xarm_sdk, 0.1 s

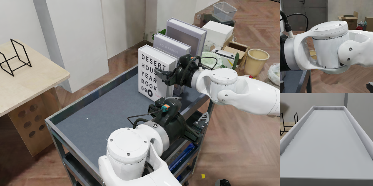R 677 -14 172, 98 5 -19, 5 -100 -1, 47. L 430 142 239, 5 -98 -18, -100 -5 0, 77. Camera 219 536 678, 53 -52 -67, -69 -72 0
right.set_servo_cartesian([676.8, -14.4, 172.1, -178.1, -79.2, 0.9])
right.set_gripper_position(516)
left.set_servo_cartesian([429.6, 142.2, 238.8, 178.8, -79.8, -85.9])
left.set_gripper_position(847)

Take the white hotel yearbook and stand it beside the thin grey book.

right.set_servo_cartesian([676.2, -12.2, 169.1, -179.5, -79.5, 2.5])
right.set_gripper_position(34)
left.set_servo_cartesian([429.7, 142.0, 239.1, 179.0, -79.8, -86.1])
left.set_gripper_position(850)
